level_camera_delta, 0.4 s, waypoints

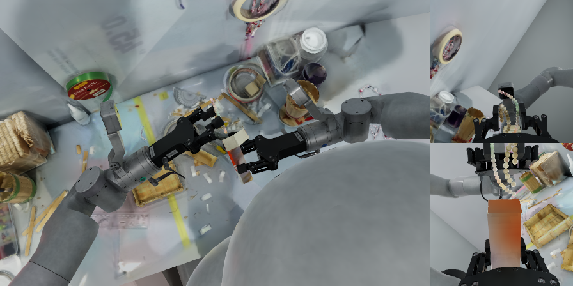R 55 742 144, -95 -1 -32, -26 61 75, 38. L -4 647 204, 83 -25 50, 27 -61 -75, 30. Camera 905, 0 97 24, 100 0 0

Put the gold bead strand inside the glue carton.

R500500500500500500462 L508512487500500499470
